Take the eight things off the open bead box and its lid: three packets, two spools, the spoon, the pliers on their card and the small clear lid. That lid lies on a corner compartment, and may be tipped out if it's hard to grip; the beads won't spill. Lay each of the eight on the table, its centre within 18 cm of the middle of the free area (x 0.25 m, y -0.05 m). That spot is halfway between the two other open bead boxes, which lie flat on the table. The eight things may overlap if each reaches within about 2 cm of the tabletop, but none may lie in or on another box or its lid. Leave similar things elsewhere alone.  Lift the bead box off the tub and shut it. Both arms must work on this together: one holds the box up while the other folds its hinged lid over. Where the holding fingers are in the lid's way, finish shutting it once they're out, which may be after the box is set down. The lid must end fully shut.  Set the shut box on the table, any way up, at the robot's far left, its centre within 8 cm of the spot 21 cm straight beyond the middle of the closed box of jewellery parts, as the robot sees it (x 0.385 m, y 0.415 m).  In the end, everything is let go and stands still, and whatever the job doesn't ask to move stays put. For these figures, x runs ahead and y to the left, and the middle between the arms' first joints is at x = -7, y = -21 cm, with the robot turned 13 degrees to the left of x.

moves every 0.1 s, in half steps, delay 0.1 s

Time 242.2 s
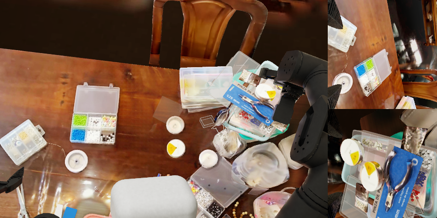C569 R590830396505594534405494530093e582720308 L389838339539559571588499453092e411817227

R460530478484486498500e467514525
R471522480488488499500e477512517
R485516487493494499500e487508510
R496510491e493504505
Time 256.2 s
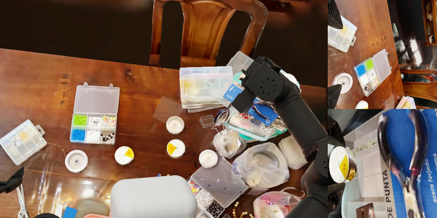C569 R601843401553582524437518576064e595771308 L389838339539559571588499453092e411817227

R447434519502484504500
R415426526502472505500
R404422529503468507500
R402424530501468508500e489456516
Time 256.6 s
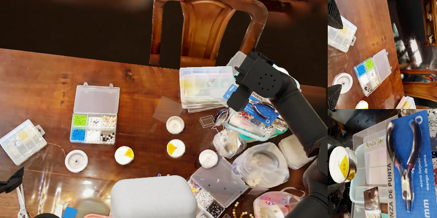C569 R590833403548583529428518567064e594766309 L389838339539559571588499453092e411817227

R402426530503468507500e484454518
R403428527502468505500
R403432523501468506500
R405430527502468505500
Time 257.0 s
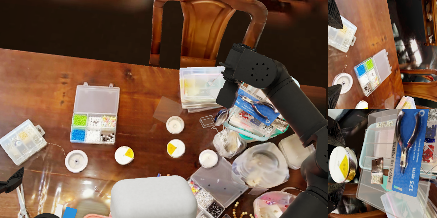C569 R570820408536585539413515548064e591758313 L389838339539559571588499453092e411817227

R404426529503468507500
R401424528503468507500
R443448519504484505500
R480474509
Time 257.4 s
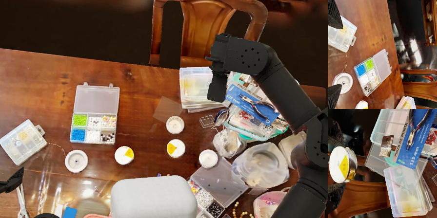C569 R553809412524586545405512528064e584752317 L389838339539559571588499453092e411817227

R497492503
R496492502
R496492502
R496492502
R496494502
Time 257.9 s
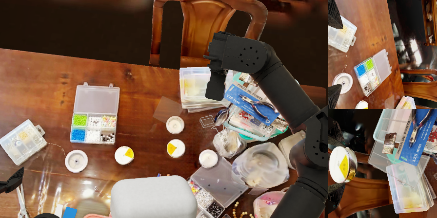C569 R552807412523586546405511528064e583751317 L389838339539559571588499453092e411817227

R496496502
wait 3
R484526503498496501500e492508506
R443594505497488499500e470536515
R389686496496474495500e443574525
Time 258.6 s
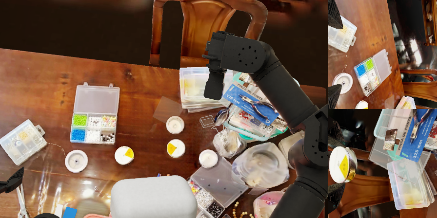C569 R548809414521585548404509526064e581753318 L389838339539559571588499453092e411817227

R332760466491460495500e420608526
R387674462492474497500e447572513
R369676440494468501500e443578503
R312704419500452509500e421600495
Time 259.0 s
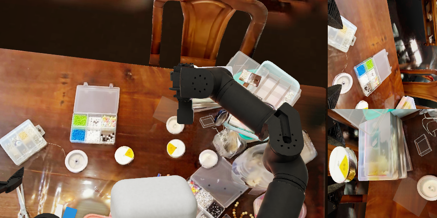C569 R521846411511586550401510505064e569769322 L389838339539559571588499453092e411817227

R352670406491460504500e440578493
R371636399493466505500e448566486
R354616407501462513500e444564483
R366612384491464510500e452560480
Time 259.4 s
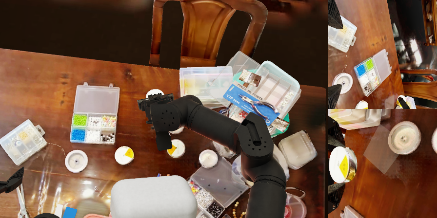C569 R488876396491586551403503477064e558782321 L389838339539559571588499453092e411817227

R455550448496486502500e483526490
R499514492
R505506498
R505506498
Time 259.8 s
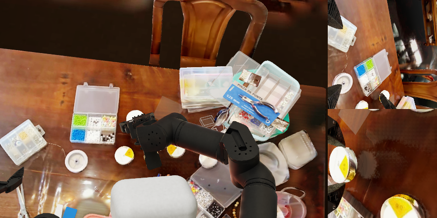C569 R476885386483586547406499467064e552788319 L389838339539559571588499453092e411817227

R505506498
R505506496
R504504498
hold
hold
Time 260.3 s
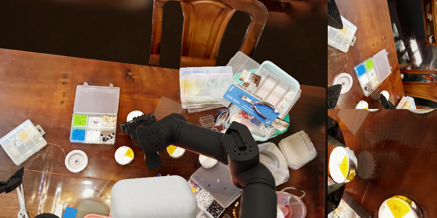C569 R477886385483587547406500466064e552789319 L389838339539559571588499453092e411817227

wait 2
R500512500500500500490
R500522500
R498530496
R498530495
R500520496498500501514
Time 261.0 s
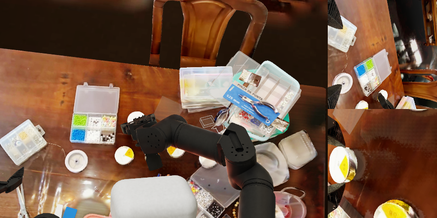C569 R477890386483586547406500466064e551790318 L389838339539559571588499453092e411817227

R498508496498500501513
R499502498500500500510
R497502497
R497502497
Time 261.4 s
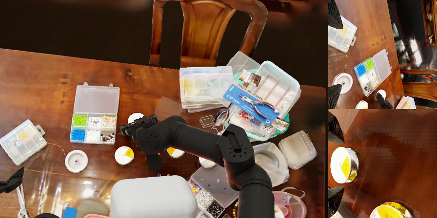C569 R477891386483587547406500466075e550791318 L389838339539559571588499453092e411817227

R497502497
hold
R511466504498506501500
R520430511498510501500
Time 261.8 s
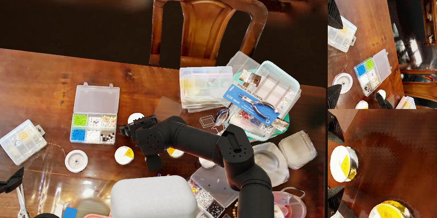C569 R478891385484587546406500467075e551790318 L389838339539559571588499453092e411817227

R535400535497518503505
R548398545495526502505
R557400549495528502500e536472506
R553400547495528504500e531472506
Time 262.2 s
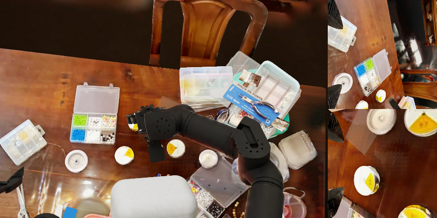C569 R487875390491589544402500481079e558784320 L389838339539559571588499453092e411817227

R555402546495530504500
R555400546495528502500
R558400547495528502500
R561400550497530503500
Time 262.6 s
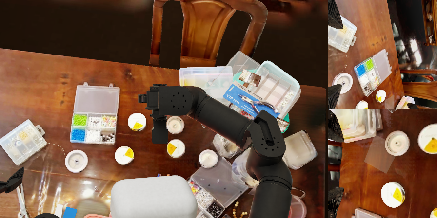C569 R499857397500592540400499501080e563777321 L389838339539559571588499453092e411817227

R560400548495530504500
R559400546495530502500
R534434533499516503500
R502472514
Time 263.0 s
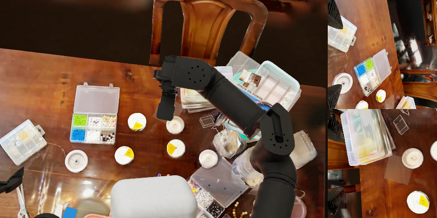C569 R512840405507593536402499521080e565770323 L389838339539559571588499453092e411817227

R495494502
R496494502
R496494502
R496494502
R496496502
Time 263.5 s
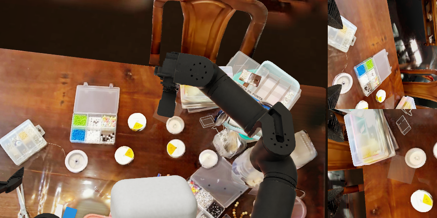C569 R512839406506593536402498522080e565769323 L389838339539559571588499453092e411817227

hold
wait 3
R535502504499504498500e514498496
R623508512495516498500e556496484
R724512513493528499500e601492467
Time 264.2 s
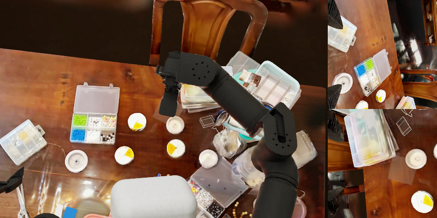C569 R517839406507593535403498523080e568768322 L389838339539559571588499453092e411817227

R778512501493534499500e622490451
R755506478494532501500e611488445
R670500475496522502500e573492457
R570498489498508501500e527496482
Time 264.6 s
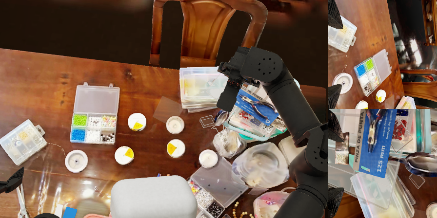C569 R566841404513595528410500543080e588767314 L389838339539559571588499453092e411817227

R508500499
hold
hold
hold
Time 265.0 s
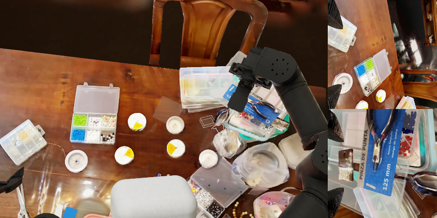C569 R571840404513595527410500545080e591766312 L389838339539559571588499453092e411817227

R501510502
R502518505501502497500
R506524504
R503528503
R507530501498500496500
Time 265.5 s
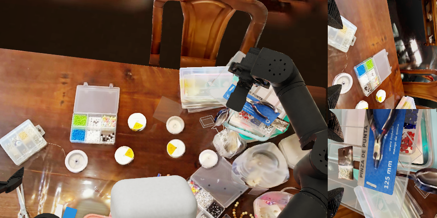C569 R570842405514595529411499545080e590767313 L389838339539559571588499453092e411817227

R509530500
R505522498
R507512495
R505508496498500496494
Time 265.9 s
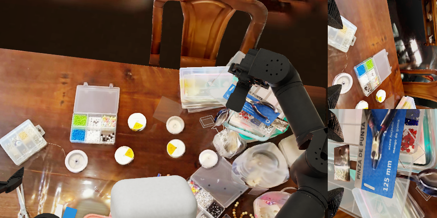C569 R571846406514595528411500545080e588768313 L389838339539559571588499453092e411817227

R505508496498500496494
R503508497498500496488
R505508496498500496488
R503506497499500498488
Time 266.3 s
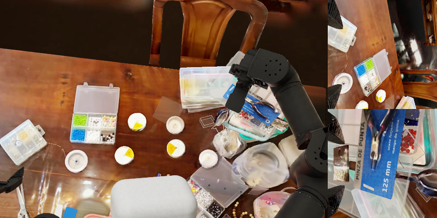C569 R571846406515595528411501545071e588768314 L389838339539559571588499453092e411817227

R504504498500500500488
R502502499500500500488
R501502497499500498494
R501502497499500498494
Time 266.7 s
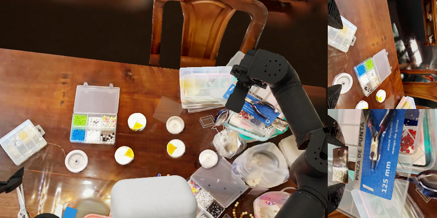C569 R571846406516595528411501545066e588768313 L389838339539559571588499453092e411817227

R493478499500498500494
R486452497500498500504
R453430488505488502500
R423422479510478502500
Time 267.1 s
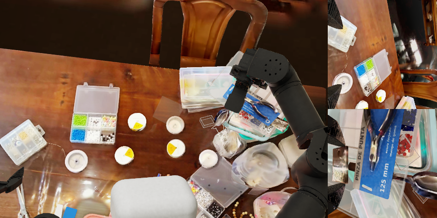C569 R569842404517595527410503543066e589767313 L389838339539559571588499453092e411817227

R408424470510474502500
R407424471512476501500
R408424470512476501500
R408426468510474502500
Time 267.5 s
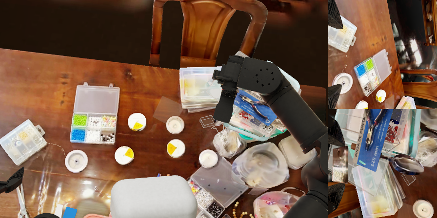C569 R552830397511593535404501528066e594764310 L389838339539559571588499453092e411817227

R410424470510476502500
R412424469512476501500
R410424470512476501500
R408424468510476502500
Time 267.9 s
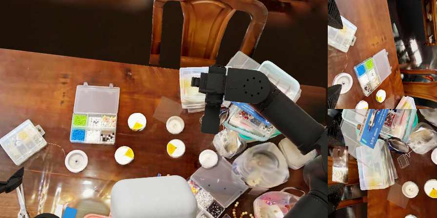C569 R535817389505591541401500511066e594762310 L389838339539559571588499453092e411817227

R443448484507486501500
R479474498505496502500
R498488505
R497488503
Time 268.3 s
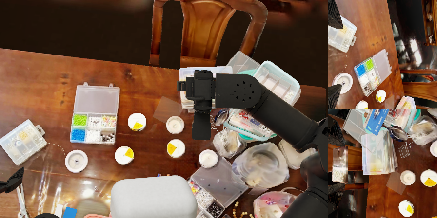C569 R526811386501590544400500502066e592760312 L389838339539559571588499453092e411817227

R497488503
R497488503
R499492503
R501494502
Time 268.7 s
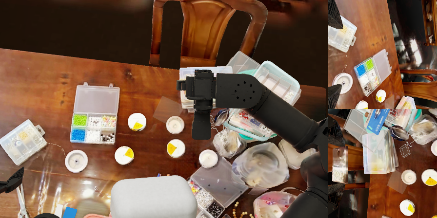C569 R525810386500590544400499503066e592759312 L389838339539559571588499453092e411817227

hold
hold
hold
hold
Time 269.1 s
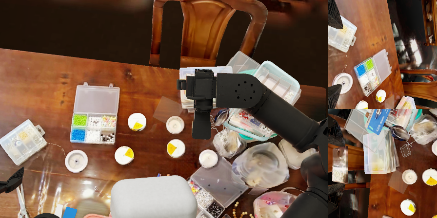C569 R526809386500589545400499503066e592760312 L389838339539559571588499453092e411817227

hold
R494520501e495506504
R477574503497500497500e482522510
R455650498492500497500e463546521
R439710485491498495500e451568522
R430738470495494493500e443582519
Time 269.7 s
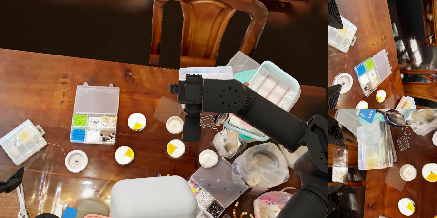C569 R519827389500589545400499503066e588765314 L389838339539559571588499453092e411817227

R418740448499486494500e438588512
R415722430503478497500e438586503
R417688421504474498500e444576496
R432642425504476500500e456560493
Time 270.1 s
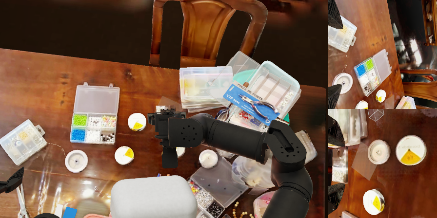C569 R501869381496587548400500493066e576780316 L389838339539559571588499453092e411817227

R456588445503484501500e473538492
R487542471499492498500e489516496
R500514491
R503508497
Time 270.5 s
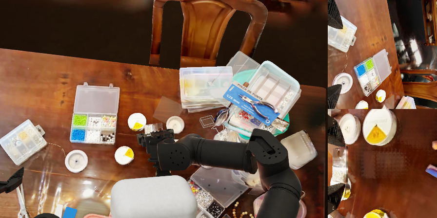C569 R493884373491587549401499483066e571787315 L389838339539559571588499453092e411817227

R502506495
R502506495
R500506496
R501504497
hold
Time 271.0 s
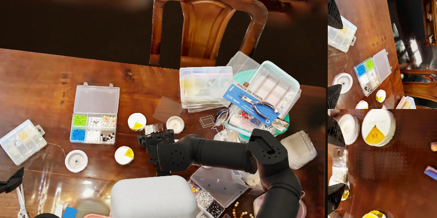C569 R493884372491587549401500483066e571788315 L389838339539559571588499453092e411817227

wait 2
R500510500500500500490
R500520500
R499524498
R499524498
R500522500
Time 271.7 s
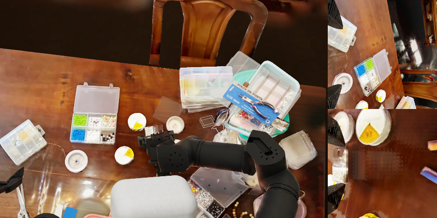C569 R494888372491587549402500483066e570789315 L389838339539559571588499453092e411817227

R500524500
R500514500500500500514
R499504498500500500512
R498500501500500500510
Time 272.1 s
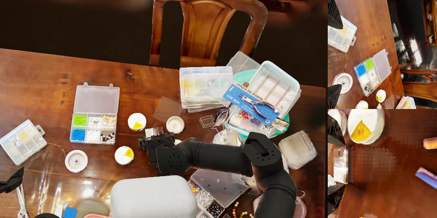C569 R494891372491587549402500483070e568791314 L389838339539559571588499453092e411817227

hold
hold
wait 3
R503462497499504503500
R507426495499508503500
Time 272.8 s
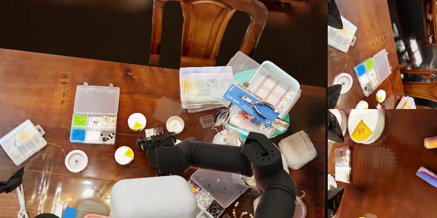C569 R494891371492587549401500483077e569790314 L389838339539559571588499453092e411817227

R511394500500518509493
R514384496497526514493e555478487
R518382492496528515494
R516382491495528518500
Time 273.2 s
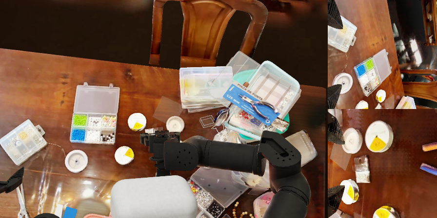C569 R498873369494588547400495497072e578786313 L389838339539559571588499453092e411817227

R516384491496528517500
R518382492498528516500
R507426497500514509500
R501468506
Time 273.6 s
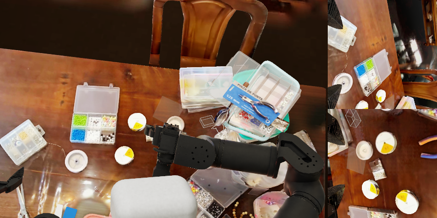C569 R501852365494590544402485517070e586782310 L389838339539559571588499453092e411817227

R500490504
R499492507
R499492507
R500494504
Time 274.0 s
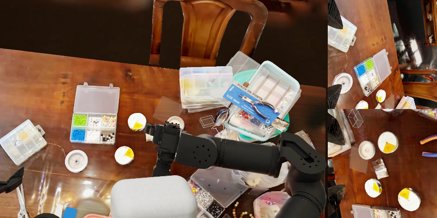C569 R502850366494589544403485517070e587781310 L389838339539559571588499453092e411817227

R499496503
hold
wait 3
R502496505499504503500e503502497
R510486518498516510500e506506493
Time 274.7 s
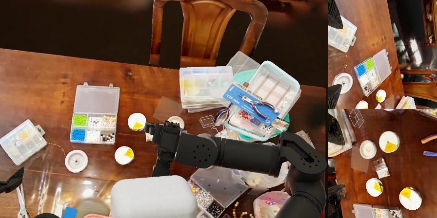C569 R501849366493589545403484517070e587781310 L389838339539559571588499453092e411817227

R525478533496532517500e511512486
R542470547493548525500e515518480
R562464558491560530500e519522474
R586462561488570533500e524524470
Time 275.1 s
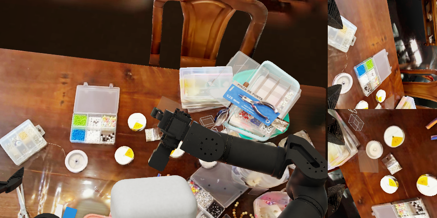C569 R507843374493590544414472543070e589784307 L389838339539559571588499453092e411817227

R608466557485578540500e528526464
R630472548484584542500e530526459
R648480533479586542500e531524456
R655488515477586543500e530522454
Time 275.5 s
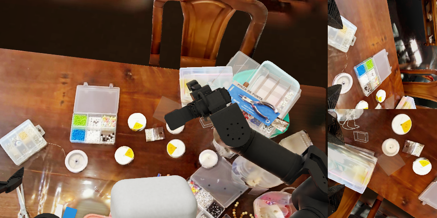C569 R531836385490592538463461584070e595788300 L389838339539559571588499453092e411817227

R657492499477586543500e531518451
R651498482478582540500e529514452
R639500469479576537500e528512455
R621502462480568535500e525508456
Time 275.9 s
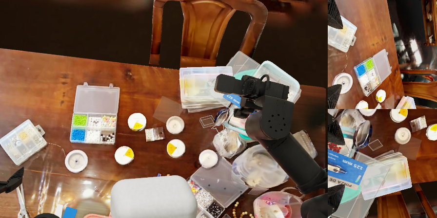C569 R562834384483594531529475592070e601791291 L389838339539559571588499453092e411817227

R601502462483558531500e523504462
R581500465487548525500e519504468
R559500470491536519500e513502475
R533502481494520511500e508502483
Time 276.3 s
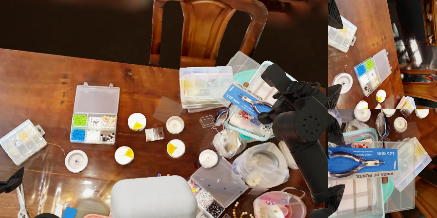C569 R580833377475592529566495575070e605792284 L389838339539559571588499453092e411817227

R516504491497508503500e503500492
R505504496
R504504498
hold
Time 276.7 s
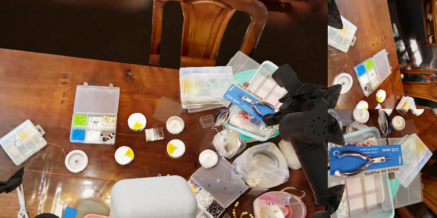C569 R583833375473592529571498570070e605792283 L389838339539559571588499453092e411817227

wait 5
R496510502
R493518505
R490524507
R491524508
R492524508
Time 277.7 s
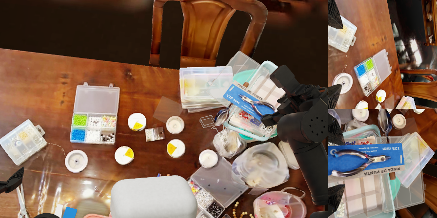C569 R583837377474592529571498570070e604794283 L389838339539559571588499453092e411817227

R492524508e497504499
R495514502e501500497
R497506497
R497502499501498497460
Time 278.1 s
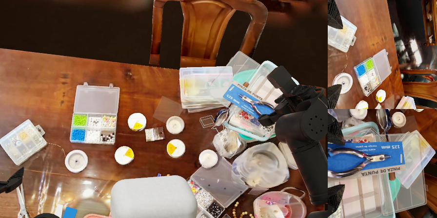C569 R582840378473592529571498570070e604795283 L389838339539559571588499453092e411817227

R497502499501498497460
R497502499500498500460
R499502498500500500460
R499502498500500500460
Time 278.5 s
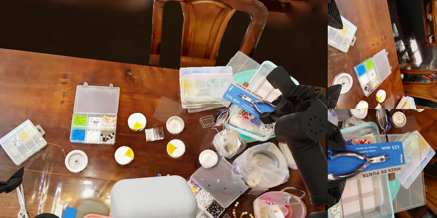C569 R582840378474592530571497571051e604795283 L389838339539559571588499453092e411817227

R499502498500500500460
R491478500
R482454499
R449432503503488501490
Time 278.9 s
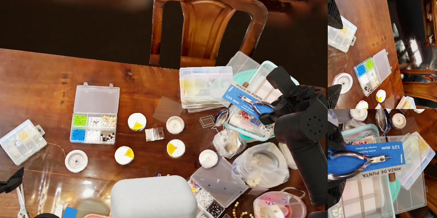C569 R580838377473592529571499570051e604794284 L389838339539559571588499453092e411817227

R420428502503480503490
R407430502504478505490
R404432501506478504490
R403434499506478504490e495460539
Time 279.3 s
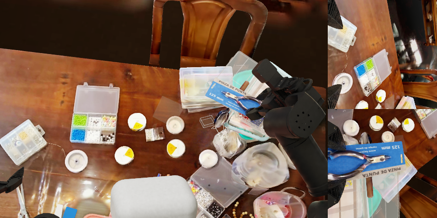C569 R565825376467591526562500578051e603788290 L389838339539559571588499453092e411817227

R403434499504478505490e492454543
R408430499504478505490
R403432499504478505490
R441460500503486501490
